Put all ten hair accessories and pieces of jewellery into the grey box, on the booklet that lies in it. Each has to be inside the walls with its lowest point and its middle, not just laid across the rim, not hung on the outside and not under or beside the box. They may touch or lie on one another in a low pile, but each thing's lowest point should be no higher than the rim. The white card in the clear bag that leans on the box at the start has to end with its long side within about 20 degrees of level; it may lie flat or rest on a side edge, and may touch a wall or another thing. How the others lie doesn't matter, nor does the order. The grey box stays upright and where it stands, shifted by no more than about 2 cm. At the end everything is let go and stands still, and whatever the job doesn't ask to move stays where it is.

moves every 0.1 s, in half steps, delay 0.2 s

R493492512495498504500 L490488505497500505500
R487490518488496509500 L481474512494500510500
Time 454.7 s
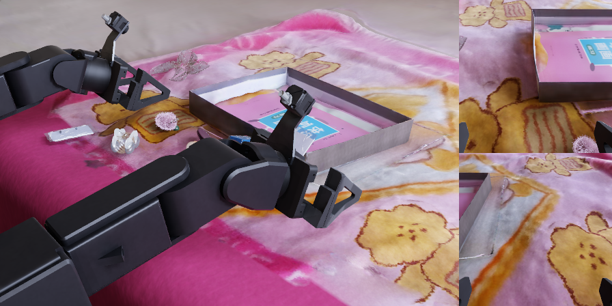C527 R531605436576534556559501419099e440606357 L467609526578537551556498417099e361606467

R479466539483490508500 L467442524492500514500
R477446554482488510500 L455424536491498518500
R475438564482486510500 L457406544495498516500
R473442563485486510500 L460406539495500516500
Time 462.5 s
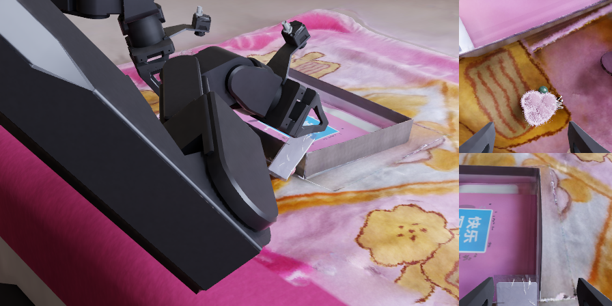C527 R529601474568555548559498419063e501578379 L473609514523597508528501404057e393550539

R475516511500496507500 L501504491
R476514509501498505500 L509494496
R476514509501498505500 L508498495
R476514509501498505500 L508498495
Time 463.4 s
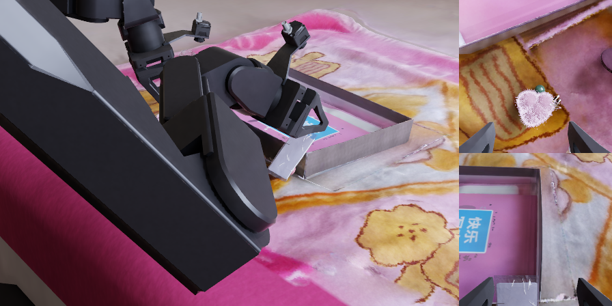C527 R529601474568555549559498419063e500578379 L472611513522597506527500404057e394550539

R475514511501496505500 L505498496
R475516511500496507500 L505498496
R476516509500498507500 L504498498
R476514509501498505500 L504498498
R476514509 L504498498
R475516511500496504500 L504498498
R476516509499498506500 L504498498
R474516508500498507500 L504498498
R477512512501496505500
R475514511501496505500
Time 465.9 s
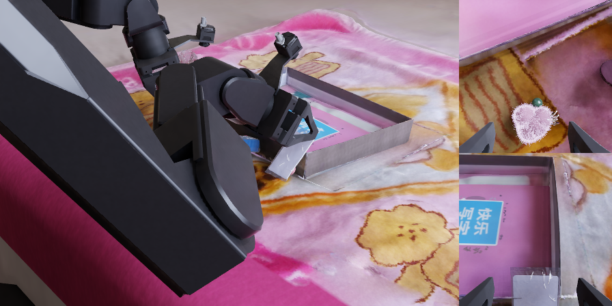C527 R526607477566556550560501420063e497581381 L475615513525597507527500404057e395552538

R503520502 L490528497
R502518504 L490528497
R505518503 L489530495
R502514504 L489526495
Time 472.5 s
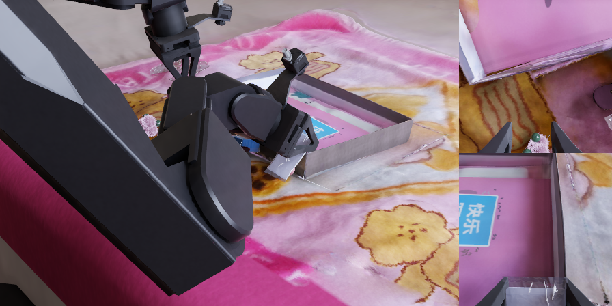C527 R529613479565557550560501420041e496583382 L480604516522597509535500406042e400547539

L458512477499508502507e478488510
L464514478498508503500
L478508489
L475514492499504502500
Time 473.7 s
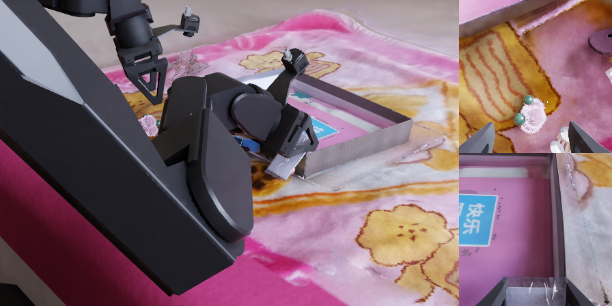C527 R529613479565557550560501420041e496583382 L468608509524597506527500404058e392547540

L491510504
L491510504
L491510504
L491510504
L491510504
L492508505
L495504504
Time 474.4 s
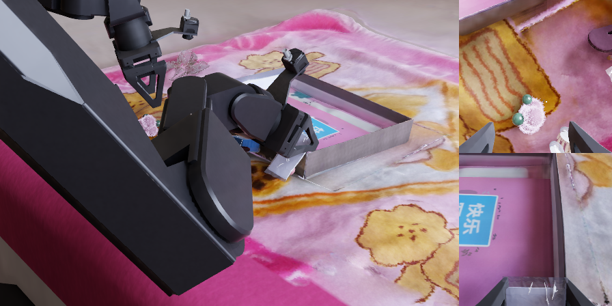C527 R529613479565557550560501420041e496583382 L468609509523597506527500404058e392547540

hold
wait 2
L496514500498504508495
L491526499495508516495
L492536502495506516493
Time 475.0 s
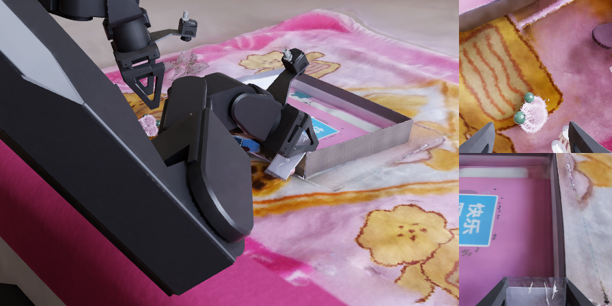C527 R529613479565557550560501420041e496583382 L467610509522597506525500403057e391547540

L500536500497504510500
L502532497498502508500
L501524487497502505500
L504518481
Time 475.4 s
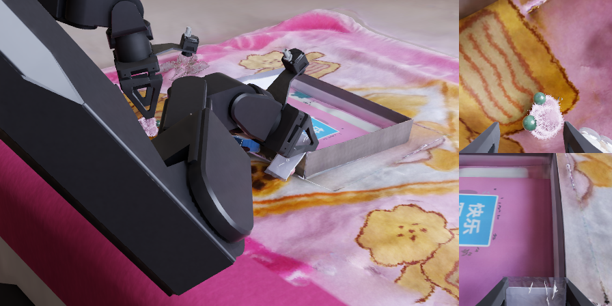C527 R529613479565557550560501420041e496583382 L465617512514599505523502403050e392548540

L506516483
L507518485
L507518485
L507514485
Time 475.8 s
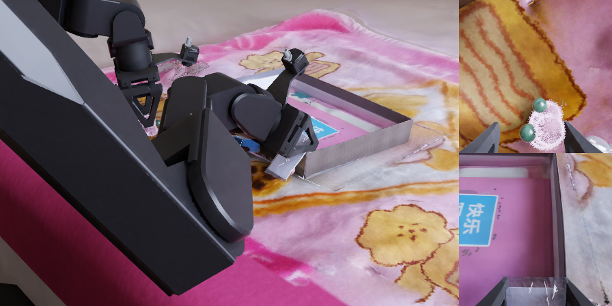C527 R529613479565557550560501420041e496583382 L465620512513599505523502403050e392549539

L507512485
L508512484
L507510485
L507506485
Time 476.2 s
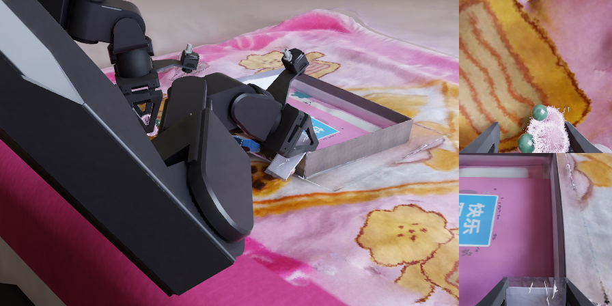C527 R529613479565557550560501420041e496583382 L464622512513599505523502403050e392550539

L508502486496502500495
L509502485496502500495
L508500486497500501492
L509500485496500500492
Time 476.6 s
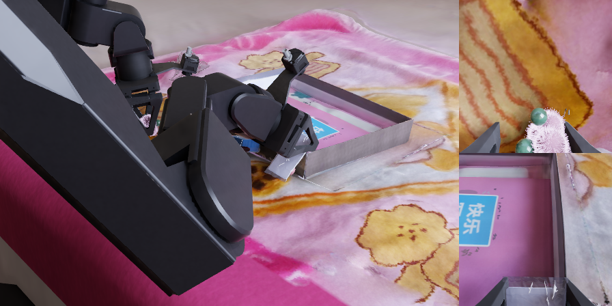C527 R529613479565557550560501420041e496583382 L464623512513599505522502403045e393551539

L509500485496502500492
L507500485496500500492
L507498485496500500492
L508498484496502500492
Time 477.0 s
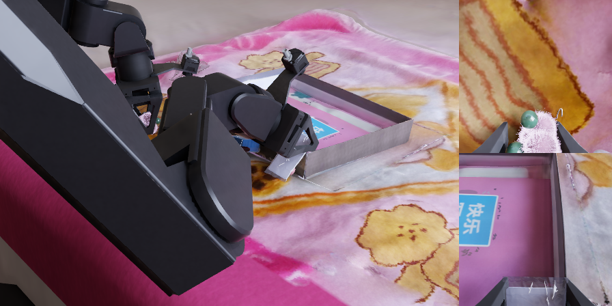C527 R529613479565557550560501420041e496583382 L464623512513599505522502403033e393551539

L509498485496502500492
L509498485496500500492
L508498486496500500492
L509498485496502500495
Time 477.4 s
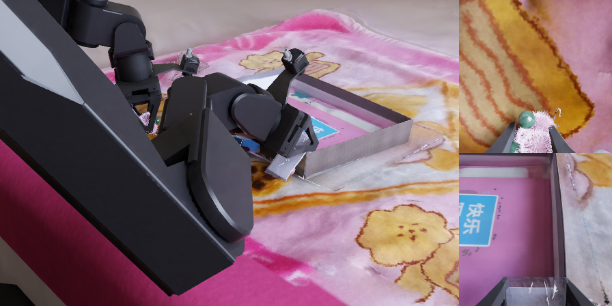C527 R529613479565557550560501420041e496583382 L464623512513599504522501403023e393551539

L509498485496502500495
L508498486496500500506
L508496486
L508496486
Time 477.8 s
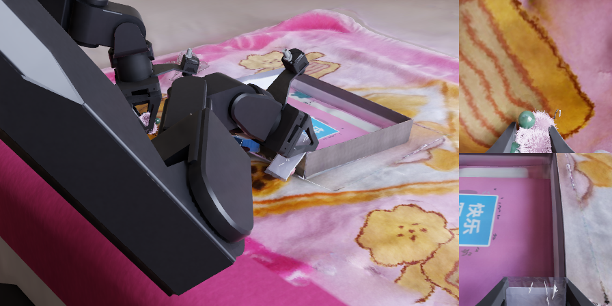C527 R529613479565557550560501420041e496583382 L464624512513599504522501403023e393551539

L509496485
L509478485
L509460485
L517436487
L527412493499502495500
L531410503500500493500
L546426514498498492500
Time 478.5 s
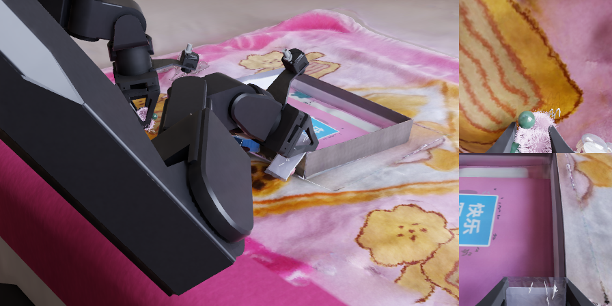C527 R529613479565557550560501420041e496583382 L464617511510599503523501403023e394548540

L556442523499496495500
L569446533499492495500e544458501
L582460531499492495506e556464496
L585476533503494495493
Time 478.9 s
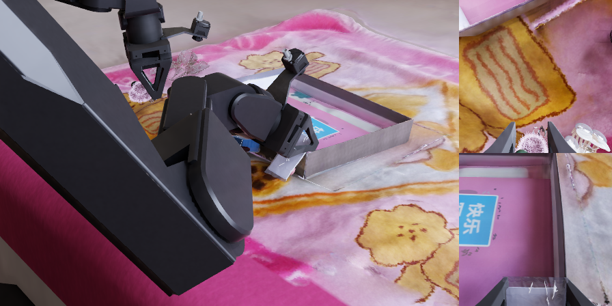C527 R529613479565557550560501420041e496583382 L471607515511599503527499404018e398542541

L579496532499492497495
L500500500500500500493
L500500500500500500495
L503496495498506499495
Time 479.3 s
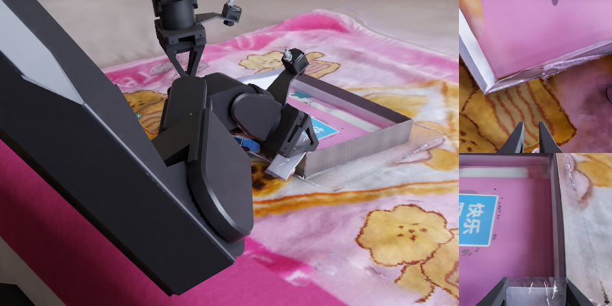C527 R529613479565557550560501420041e496583382 L481605521513599505529501404008e404539540

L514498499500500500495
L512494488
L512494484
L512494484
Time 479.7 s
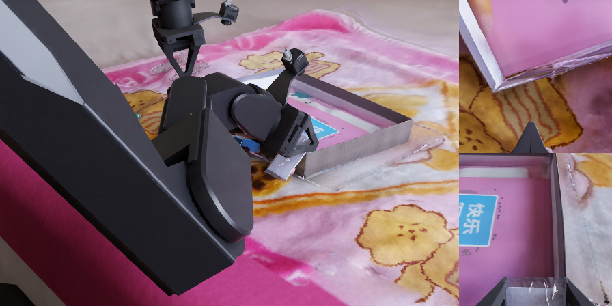C527 R529613479565557550560501420041e496583382 L481605523513599506530502404000e403539540

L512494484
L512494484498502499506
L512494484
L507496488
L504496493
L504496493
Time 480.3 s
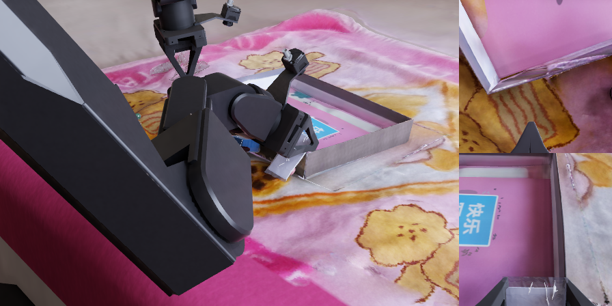C527 R529613479565557550560501420041e496583382 L482605521513599505529501404000e404539540

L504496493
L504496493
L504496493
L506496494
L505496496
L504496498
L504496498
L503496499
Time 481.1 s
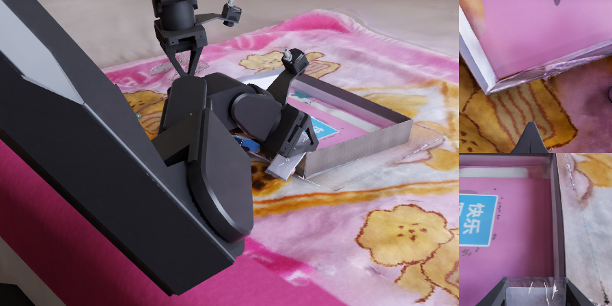C527 R528613479565557549560500420041e496582383 L482605521513599505528501404005e403539540

R500482500 L491494495498506499540
R500466500 L478492489499512497540
R502440513502498501500 L454494484499518497540
R507414523503496502500 L433498487498522499522
R518406525505498499500 L436500489500520500510e446480519
R526426542501498505500 L434506481500520500500e448482516
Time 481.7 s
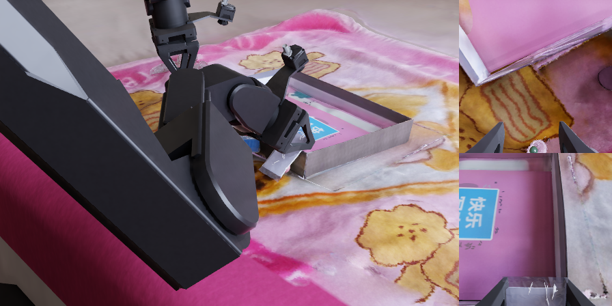C527 R527608480562562547560501420041e498580385 L477603518515599503518500402049e399538541

R528456554497496517500 L431506472498526499500
R537460562496498519500 L432500477498526496500
R535466573498500520500 L438510486498518499500
R536478576495500523500 L446522486500516500500
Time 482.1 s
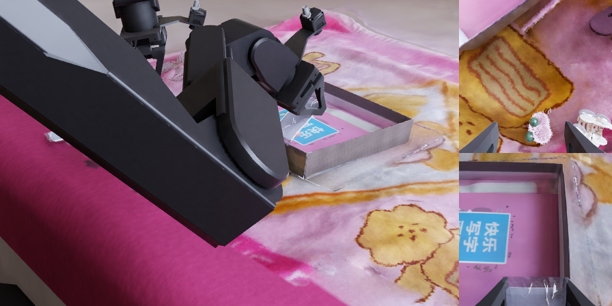C527 R533599487555569546562504421041e504571393 L465604514518598500501499400051e390536544

R537488569494502522500 L453524485500516500500
R539502563495502520500e492468575 L466520494500508500500
R535520561494502522500e485468575 L480518502
R528532554495504523500 L490514501
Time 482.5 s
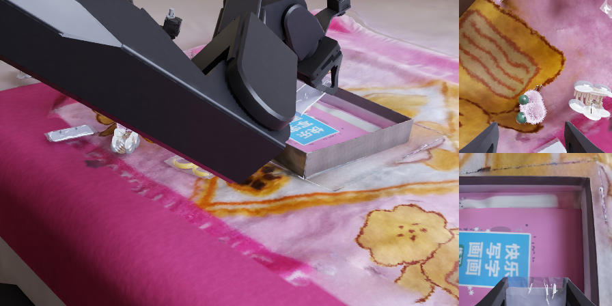C527 R539599502541580544563510423041e505563408 L458608511518598498492499400051e384535545

R525540541495504516500 L490510501
R521548527497504510500 L493506503
R511552513498504508500 L493504503
R501542505499502506500 L493504503
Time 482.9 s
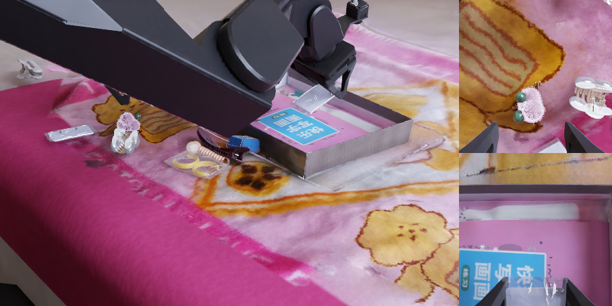C527 R543608509534585541561513422041e502559417 L458609511518598498492499400051e383536545

R500522507 L493504503
R495518509 L493504503
R490512513 L493504503
R487508513 L493504503
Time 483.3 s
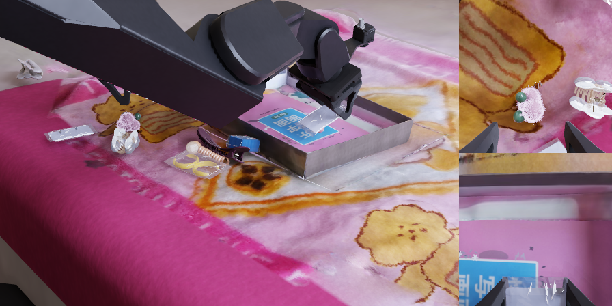C527 R545614508534585539560512421041e501559420 L458609511518598498492499400051e383536545

R488502512503500502516 L495502504
R488500512503500502516 L496502502
R490496513503500502512
R490496513
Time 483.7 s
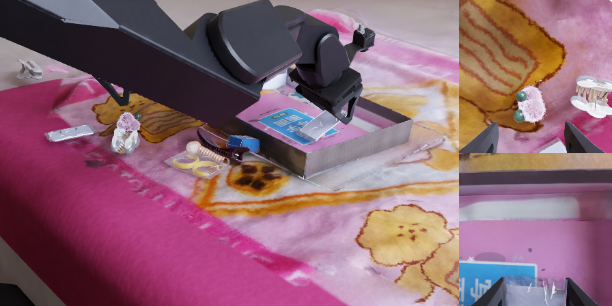C527 R545615509534585539560512421055e500559420 L457609511518598498492499400051e383536545

R487478513503498502490
R488460512503498502495
R476444497502496501492
R463436480499494502500
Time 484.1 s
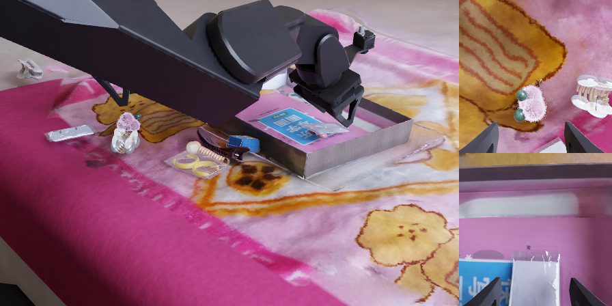C527 R543615509532587538559513421047e501559419 L457609512518598498492499400051e383536545

R475442471499494497500e529502452
R464472459496494500500e523508451
R447484452491492504500
R441482450492490502500
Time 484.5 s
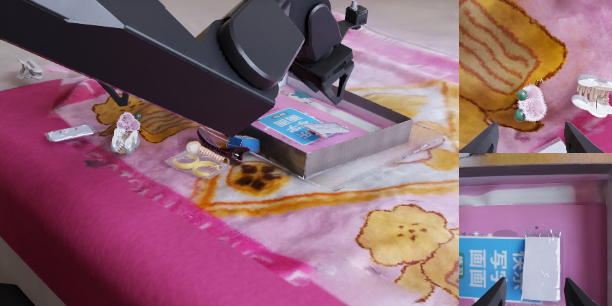C527 R538605503530589534560511420044e504559413 L457609512518598498492499400051e383536545

R463490468497492501500
R463490468496492502500
R454494453491494506500
R448492443491492504500
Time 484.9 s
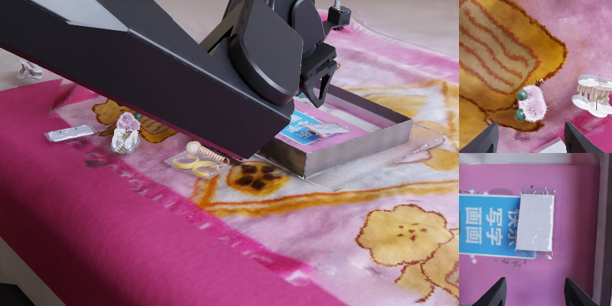C527 R529603495525592530562508422044e507561406 L457609512518598498492499400051e383536545

R466498460495494501500
R461494464496492500500
R451494454491494504500e523476470
R449494446491492504500e528468465
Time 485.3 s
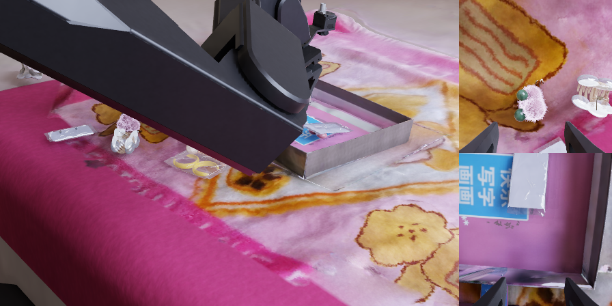C527 R520603485521595523564505423044e510560400 L457609512518598498492499400051e383536545

R472488462494492499500
R482470480501492498500
R477476479500494500500e522464487
R481484474498496499500e523458488
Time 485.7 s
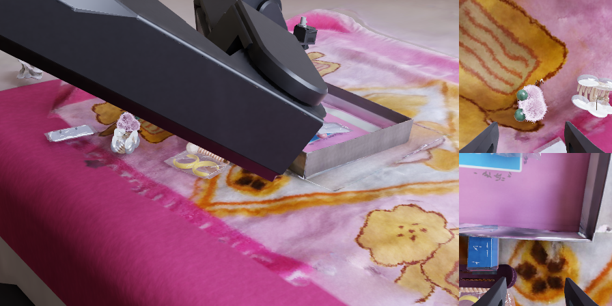C527 R513603478517597518566503425044e512557397 L457609512518598498492499400051e383536545

R490478478498494496500
R489482487498496499500
R488490486
R495488490e515464498
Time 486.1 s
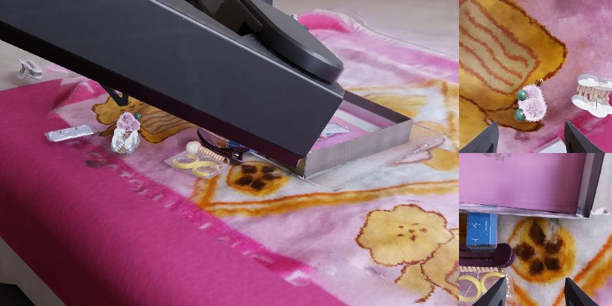C527 R510603473516598515567501426044e515552396 L457609512518598498492499400051e383536545

R496486491501496498500e518456497
R500478488500494496500
R496484488
R491492488500498500500
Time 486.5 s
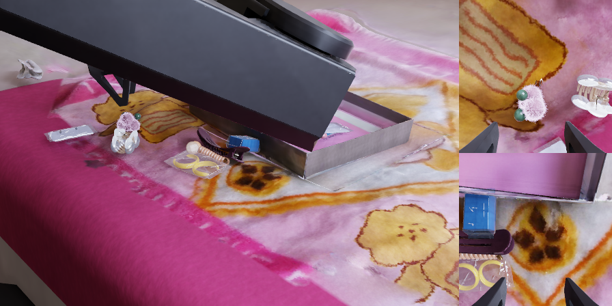C527 R508602471515598515568500426044e517548396 L457609512518598498492499400051e383536545

R495494492e509476501
R499492497e508476502
R507484500
R505486499
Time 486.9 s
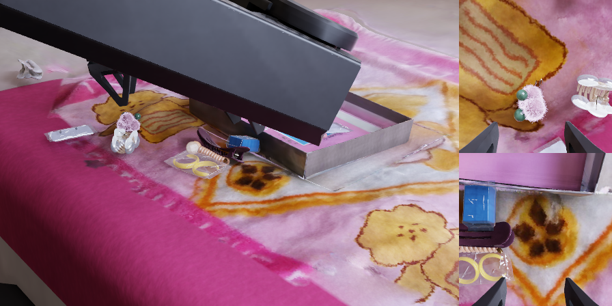C527 R506603470513598513568500427044e517547395 L457609512518598498492499400051e383536545

R504490498
R503490499
R503490499
R503490499
R504490498
R503490499
R504490500
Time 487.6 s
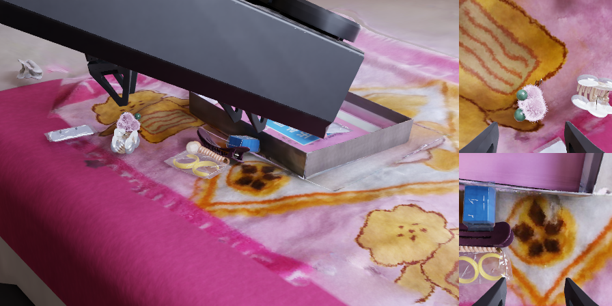C527 R507602470514598513568500427044e518545396 L457609512518598498492499400051e383536545

R504490500
R504490500
R504490500
R504490500 L504514500
R504490500 L507530500501500503500
R503492502 L505540499
R502496501 L508540498
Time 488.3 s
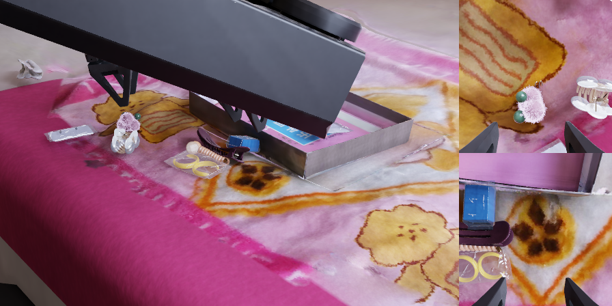C527 R507602470514598514568500427044e518545395 L457611512518598498492500400051e383537545

L508532495
L507524497
L507522497
L509520496
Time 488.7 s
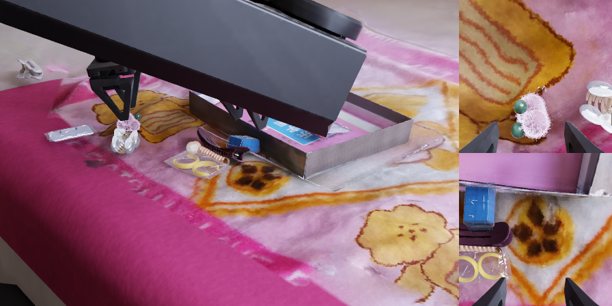C527 R507601470515598514568500427044e518545395 L456617512517599498492500400051e384539544

L507520497
L507516497
L508514498
L509514496
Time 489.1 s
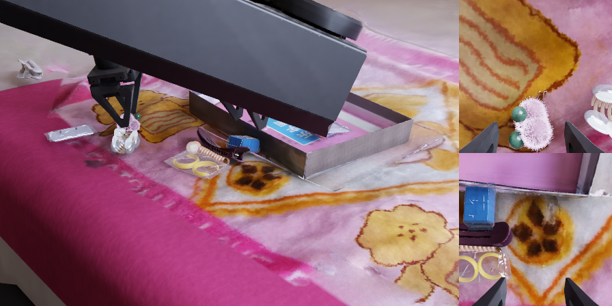C527 R507601470515598514568500427044e518545395 L456619512517599498492500400051e384541544

L508512495
L506510494
L508506495500500500495
L509506496500500500495
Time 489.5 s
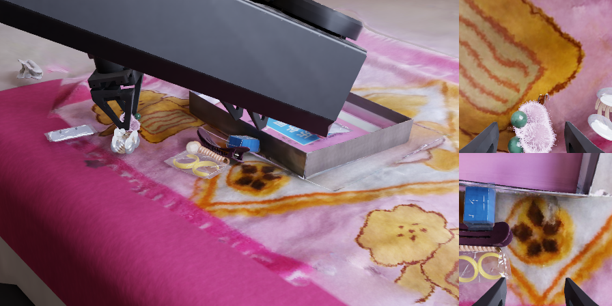C527 R507601470515598514568500427044e518545395 L457621512517599498492500400051e385541543

L509506496500500500495
L508506495500500500495
L508504495500500500495
L508504495500500500495
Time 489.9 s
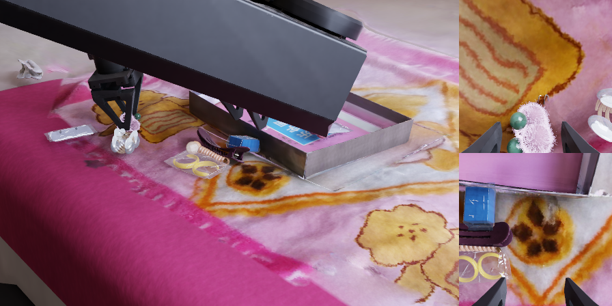C527 R507601470515598514568500427044e518545395 L457621512517598498492500400044e385541543

L508504495500502500495
L508504495500502500495
L507504497500500500495
L507504497500500500495
